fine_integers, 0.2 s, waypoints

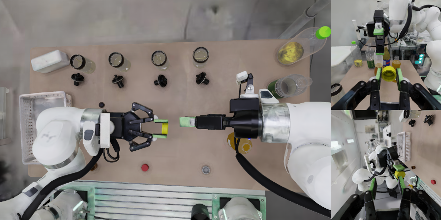R 428 -188 334, 1 99 -17, 0 -17 -99, 48. L 405 -122 283, -6 -100 -6, -100 7 -3, 31. Camera 449 -206 852, 1 14 -99, 0 -99 -14
42806,-18767,33386,-17433,44,-83,4782,40512,-12178,28282,11884,-13123,11573,3124

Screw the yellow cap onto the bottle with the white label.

42736,-18653,33182,-17431,45,-38,4793,41546,-12171,29700,11438,-12197,12145,27
